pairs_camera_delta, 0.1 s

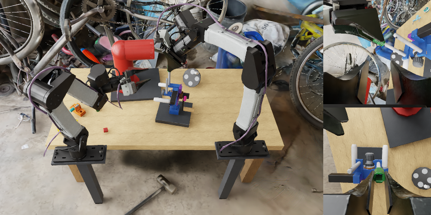R 34 -172 1122, -65 40 65, 18 -75 64, 18. L -61 -133 1088, 97 -23 5, 21 93 30, 39. Camera 1402, 0 -66 -75

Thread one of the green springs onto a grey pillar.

R: position x=-6 y=+7 z=+22 rotation rx=+0.9 ry=-0.3 rz=+0.3 grip=-18 | L: position x=+0 y=+0 z=+0 grip=+1
